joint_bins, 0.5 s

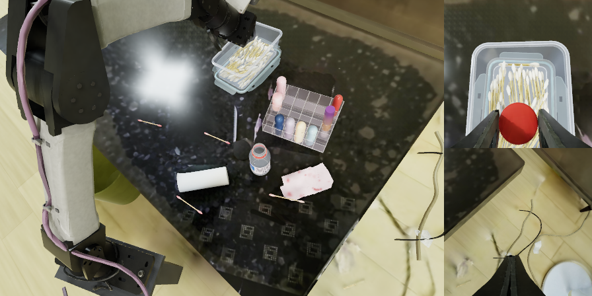R joints -8 73 60 -38 -5 -26, 345 -343 208, 63 0 -78, 26 -94 21, 0. L joints -13 129 104 -28 5 7, 561 163 104, 56 -22 -80, -37 -93 0, 31. Camera 52 -1 554, 39 26 -88, 28 -95 -15

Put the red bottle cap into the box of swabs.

128 128 128 128 128 128 0 128 132 122 138 129 128 54
